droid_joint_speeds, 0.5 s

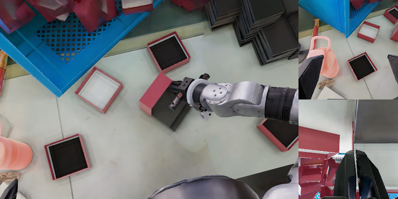R joints -66 -62 83 -13 -94 -17 17, 310 -71 50, 53 44 -73, -65 76 -1, 2. L joints 35 63 101 -37 -58 85 -63, 163 281 265, 76 -30 -58, -36 -93 1, 82. Camera 111 34 714, 26 -6 -96, -23 -97 0

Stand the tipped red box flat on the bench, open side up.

[-0.22, 0.01, -0.08, 0.00, 0.21, -0.20, 0.03, 1.00, 0.00, 0.00, 0.00, 0.00, 0.00, 0.00, 0.00, 0.00]
